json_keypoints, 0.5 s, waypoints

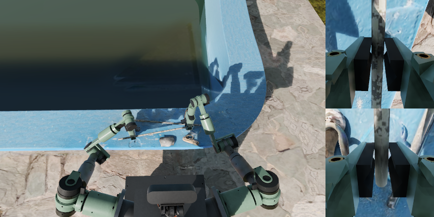R 519 -172 67, 0 0 -100, 99 17 0, 13. L 454 213 74, 1 0 -100, -99 -16 0, 12. Camera -86 40 1388, 50 -3 -87, -3 -100 1
{"right": {"points": [519.4, -172.3, 187.3, 503.1, -175.1, 67.4, 535.2, -169.7, 67.3]}, "left": {"points": [453.3, 213.8, 193.5, 438.2, 210.6, 73.5, 469.7, 215.9, 73.6]}}

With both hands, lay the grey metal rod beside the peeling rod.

{"right": {"points": [514.8, -224.5, 186.9, 505.1, -224.6, 66.9, 525.1, -224.5, 66.9]}, "left": {"points": [514.3, 167.9, 194.2, 505.5, 166.9, 74.1, 525.5, 166.9, 74.4]}}
